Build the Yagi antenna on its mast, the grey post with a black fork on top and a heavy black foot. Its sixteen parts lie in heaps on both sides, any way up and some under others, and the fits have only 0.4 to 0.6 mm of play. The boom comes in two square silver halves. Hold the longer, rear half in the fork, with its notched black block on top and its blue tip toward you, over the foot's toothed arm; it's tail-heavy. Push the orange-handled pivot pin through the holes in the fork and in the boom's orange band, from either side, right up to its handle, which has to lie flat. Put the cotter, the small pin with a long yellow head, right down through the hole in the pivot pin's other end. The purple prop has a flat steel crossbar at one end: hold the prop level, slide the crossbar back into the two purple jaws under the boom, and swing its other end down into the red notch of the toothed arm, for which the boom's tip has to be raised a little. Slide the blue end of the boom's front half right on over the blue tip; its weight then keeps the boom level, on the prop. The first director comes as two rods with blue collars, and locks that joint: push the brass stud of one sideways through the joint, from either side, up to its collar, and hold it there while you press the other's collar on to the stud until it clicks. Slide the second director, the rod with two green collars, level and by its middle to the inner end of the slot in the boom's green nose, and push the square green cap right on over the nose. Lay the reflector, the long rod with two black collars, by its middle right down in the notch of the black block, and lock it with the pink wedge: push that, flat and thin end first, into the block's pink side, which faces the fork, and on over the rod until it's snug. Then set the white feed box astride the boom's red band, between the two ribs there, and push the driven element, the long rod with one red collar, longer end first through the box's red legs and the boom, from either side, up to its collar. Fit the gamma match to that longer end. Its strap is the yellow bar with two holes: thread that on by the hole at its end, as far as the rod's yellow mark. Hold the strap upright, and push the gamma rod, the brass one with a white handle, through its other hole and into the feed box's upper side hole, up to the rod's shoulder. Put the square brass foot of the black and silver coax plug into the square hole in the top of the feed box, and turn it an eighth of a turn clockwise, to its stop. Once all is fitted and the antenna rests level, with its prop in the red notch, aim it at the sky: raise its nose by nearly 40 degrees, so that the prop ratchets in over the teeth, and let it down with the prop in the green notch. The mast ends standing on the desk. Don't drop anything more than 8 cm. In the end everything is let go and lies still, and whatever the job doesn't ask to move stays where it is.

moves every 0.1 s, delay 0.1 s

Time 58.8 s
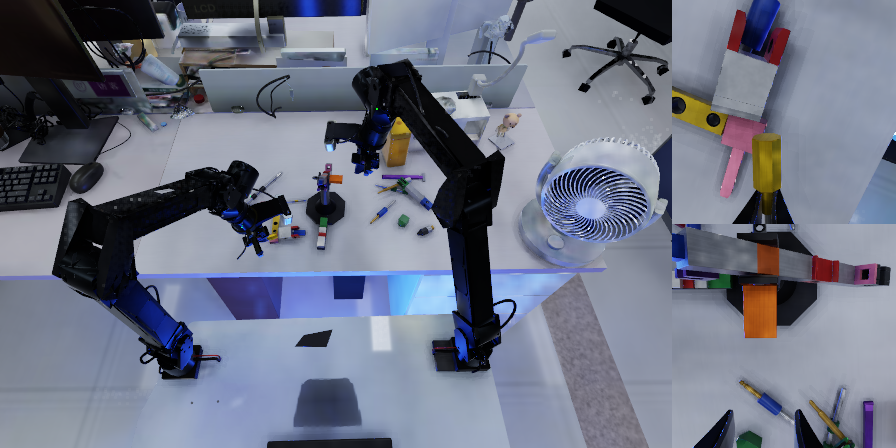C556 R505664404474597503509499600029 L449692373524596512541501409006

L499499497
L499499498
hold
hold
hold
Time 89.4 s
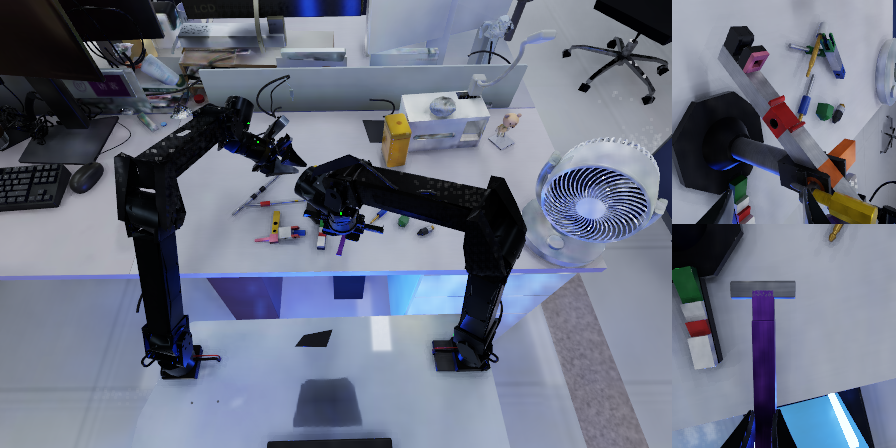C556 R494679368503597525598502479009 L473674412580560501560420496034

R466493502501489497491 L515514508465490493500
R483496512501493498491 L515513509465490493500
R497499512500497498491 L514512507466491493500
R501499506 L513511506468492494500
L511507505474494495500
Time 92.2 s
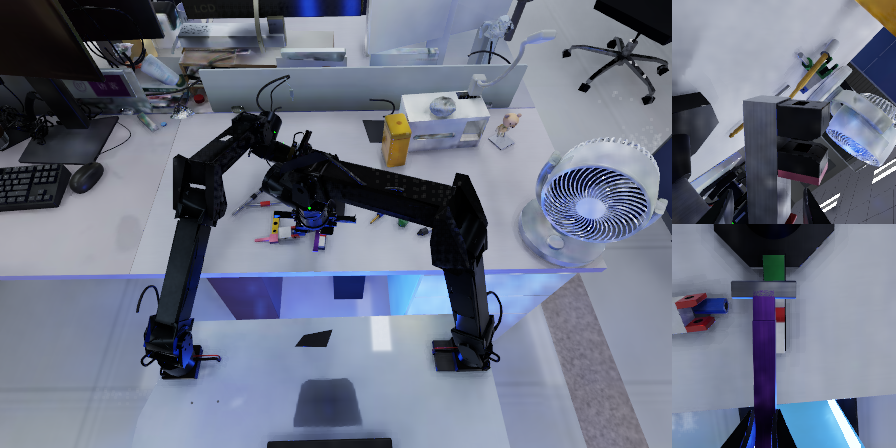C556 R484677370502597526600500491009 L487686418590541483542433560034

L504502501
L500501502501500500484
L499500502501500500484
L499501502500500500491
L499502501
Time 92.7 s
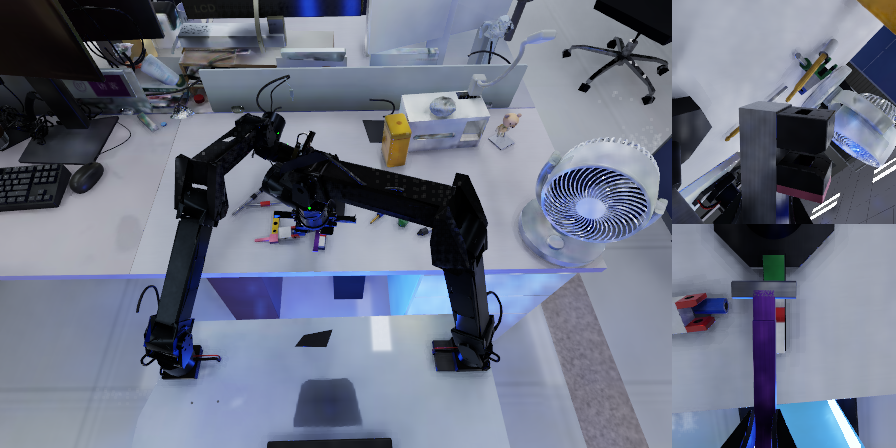C556 R484677370502597526600500491009 L489686418590541483542432560020

L499502501
L500502500
L500499503506500499500
L500495506512500499500
L500490509518499499500
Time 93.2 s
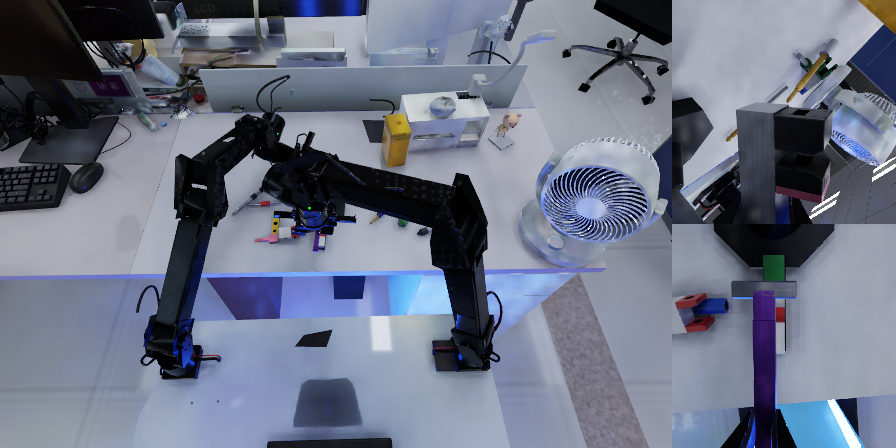C556 R484677370502597526600500491009 L489686418590540484541429558020

L500488510520499499500
L501488510520500499500
L501488509519500499500
L501488508519499499500
L501487508520499499500
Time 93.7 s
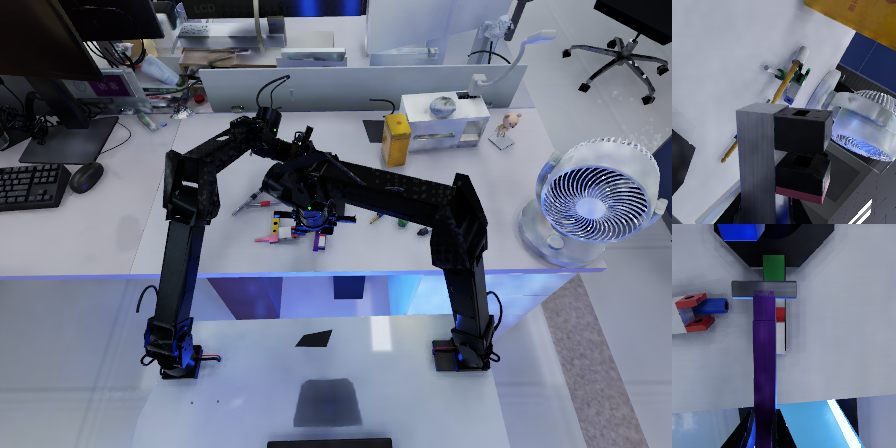C556 R484677370502597526600500491009 L489681421591541495540416537020

R500500504 L501487507520499499500
R501500508 L501486507520500499500
R502500510 L501487506519500499500
R502500509 L501488505517499499500
R501500507 L500489505514499500500
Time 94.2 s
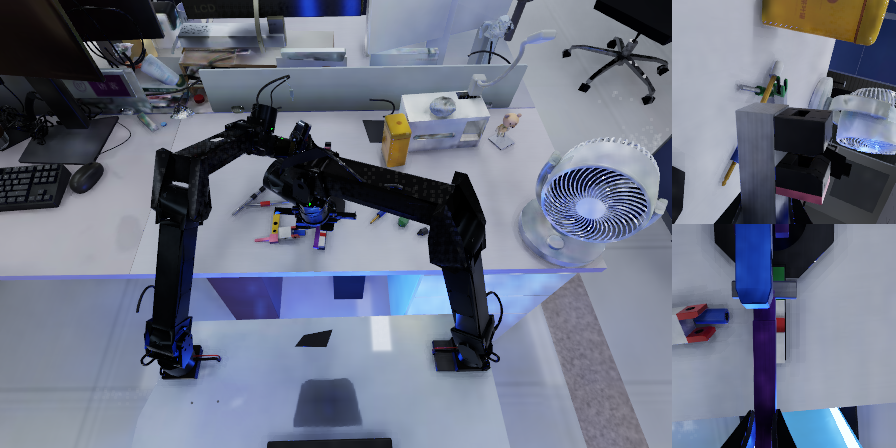C556 R484677373502597526600500490009 L489677423592539506538409515020

R501501506 L500490504514499500500
R501501507 L500489504514499500500
R501501507 L501489504514499499500
R500500504 L501492503510499500500
L501494503507499500500
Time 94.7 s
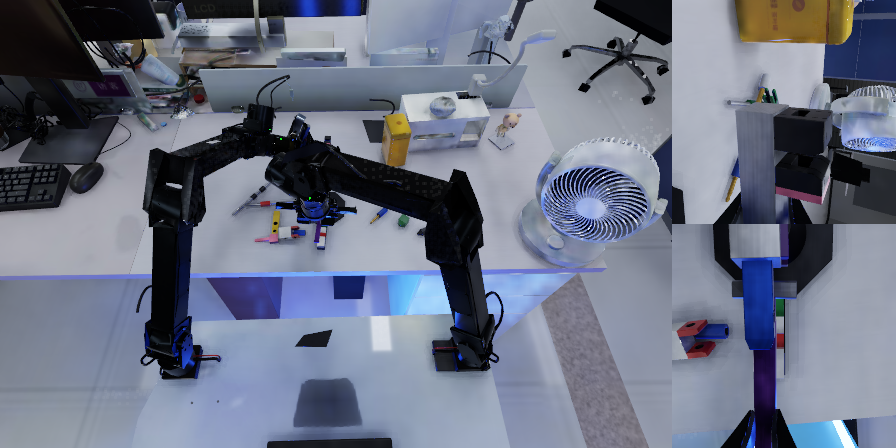C556 R484677376503596526600500491009 L489674424592537512537407501020

L500496503504499501500
L500497503503499501500
L500497503503499501500
L500497503503499501500
L500497503
L500498503
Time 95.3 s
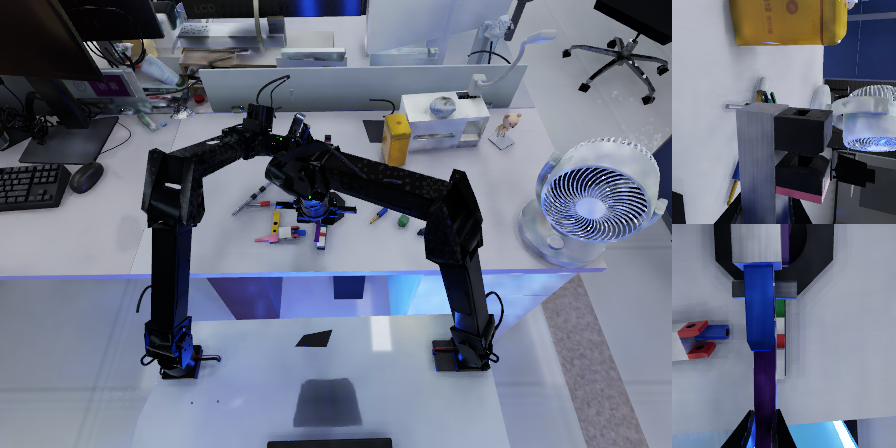C556 R484677376502597526600500491009 L489673424592537513538407499020

L500498502
L500498502
L500499502
L500499501
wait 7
R500500502
R500500504
R500500504
R500500503
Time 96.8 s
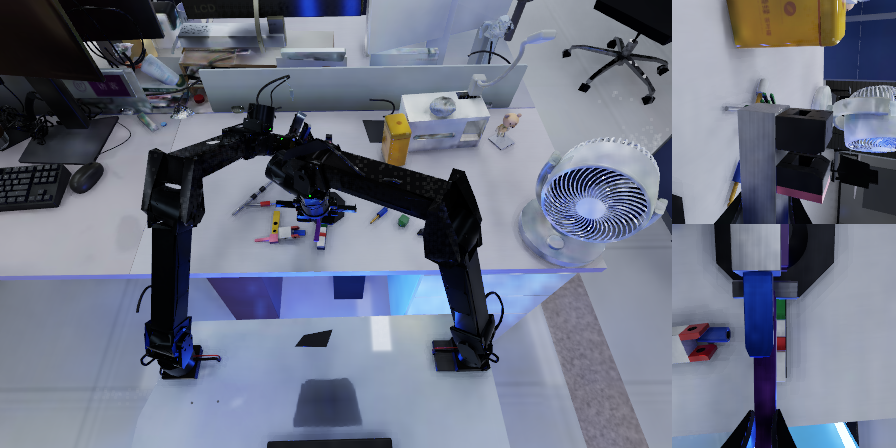C556 R484677377502597526600500490009 L489673424592537513538407498020

hold
R501500502
hold
hold
R500500501
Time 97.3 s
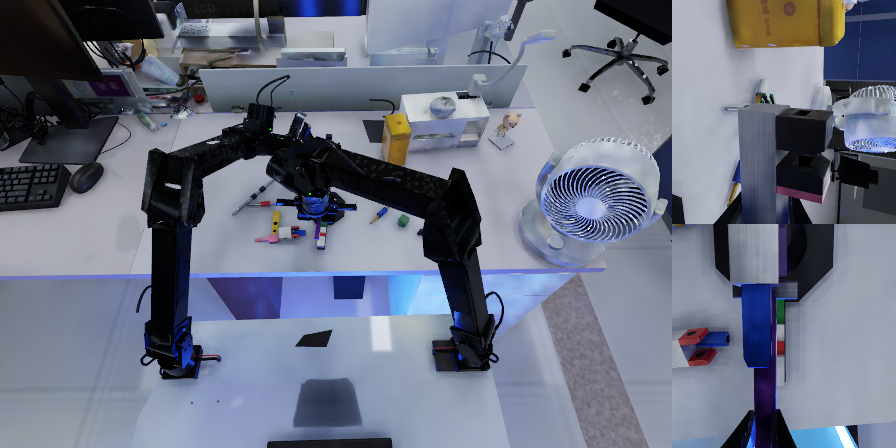C556 R484677378502597525600500491009 L489673424592537513538407498020

R500500502
R500500502
R500500502
R500500503
R500500504
R501500504
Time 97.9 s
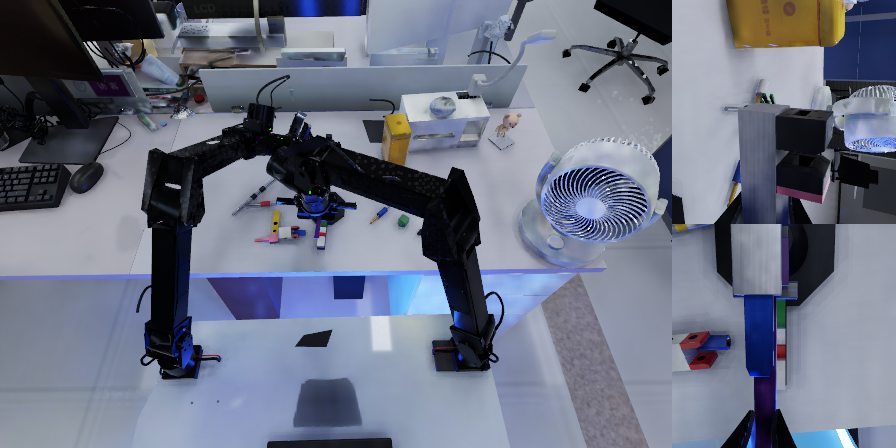C556 R484677379502597526600500491009 L489673424592537513538407498020

R501500504
R501500505
R501500506
R500500506
R501500507
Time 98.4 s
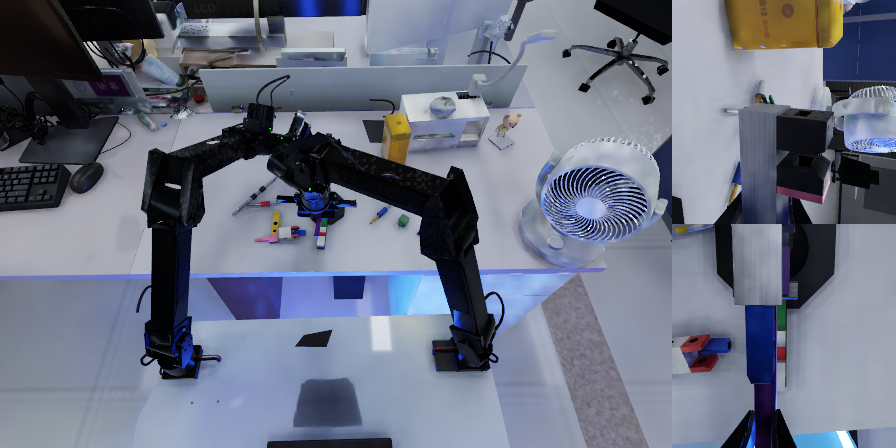C556 R484677380502597524600500491009 L489673424592537514538407498020

R501500507
R500500506
R500500506
R501500505
R501500505
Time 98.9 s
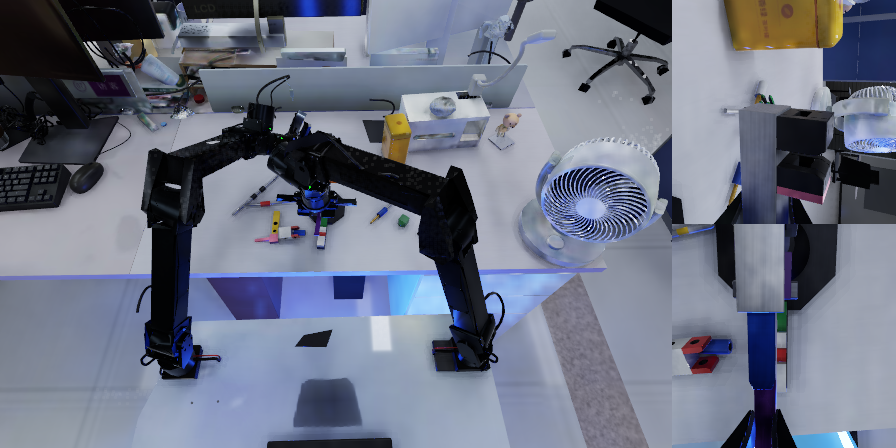C556 R484677380502597524600500491009 L489673424592537514538407498020

R501500503
hold
hold
R501501501502499500490
R501502502504499500490
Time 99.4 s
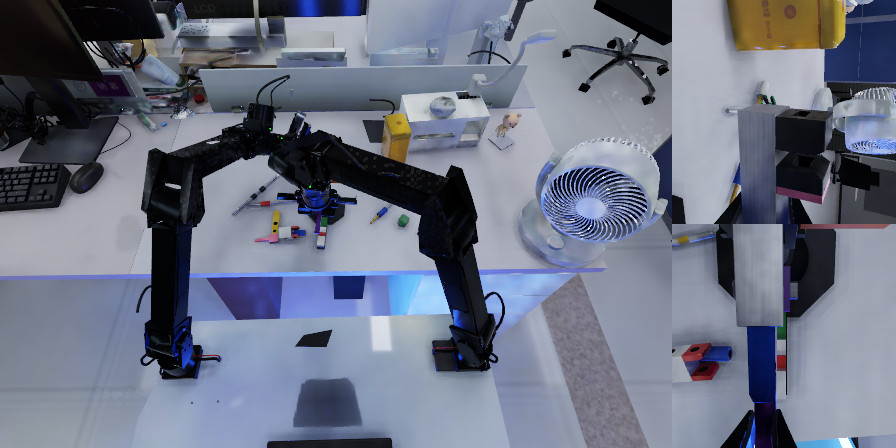C556 R485677381502597526600500491010 L489673424592537514538408498020

R500502503506499500490
R499503502508500500490
R499504503510500500490
R499505504511500500490 L500500499499501500500
R499505504512501501490 L500501500498501500500
